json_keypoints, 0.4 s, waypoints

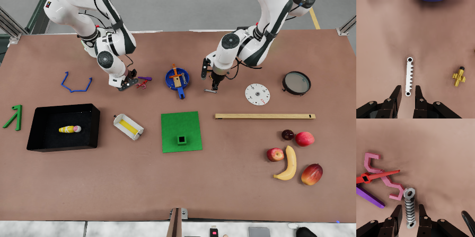R 232 -294 20, -31 0 -95, 48 -87 -15, 30. L 308 222 58, 0 0 -100, -98 18 0, 25. Camera 819 26 939, -33 -2 -94, 0 100 -2
{"right": {"points": [268.9, -293.6, 134.3, 220.4, -272.1, 23.8, 244.1, -315.1, 16.2]}, "left": {"points": [308.0, 222.6, 177.6, 286.1, 226.4, 57.6, 330.1, 218.3, 57.7]}}

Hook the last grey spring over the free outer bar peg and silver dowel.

{"right": {"points": [269.7, -294.1, 134.8, 221.1, -272.2, 24.4, 245.0, -315.6, 16.7]}, "left": {"points": [308.7, 222.2, 177.9, 287.1, 225.9, 57.9, 330.6, 217.9, 57.9]}}
